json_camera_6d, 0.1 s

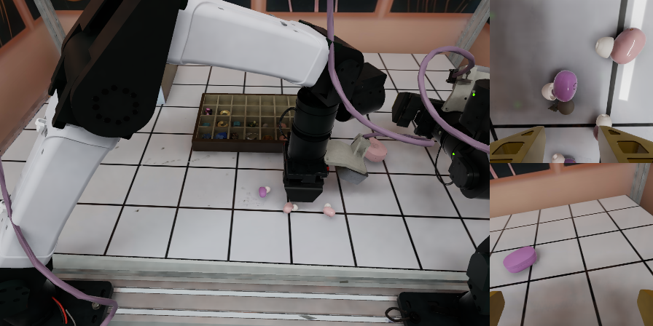R 360 -110 610, 14 -54 83, 98 19 -4, 93. L 96 42 559, -1 70 72, -4 72 -70, 31. Camera 468, -1 -69 -72
{"right": {"position": [0.360, -0.110, 0.610], "rotation": [0.138, -0.817, -0.560, 0.980, 0.193, -0.041], "gripper": 0.093}, "left": {"position": [0.096, 0.042, 0.559], "rotation": [0.999, 0.036, -0.017, -0.037, 0.716, -0.697], "gripper": 0.031}}

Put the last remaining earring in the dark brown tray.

{"right": {"position": [0.360, -0.110, 0.610], "rotation": [0.139, -0.816, -0.561, 0.980, 0.194, -0.039], "gripper": 0.093}, "left": {"position": [0.102, 0.039, 0.568], "rotation": [0.999, 0.017, -0.036, -0.037, 0.728, -0.684], "gripper": 0.031}}
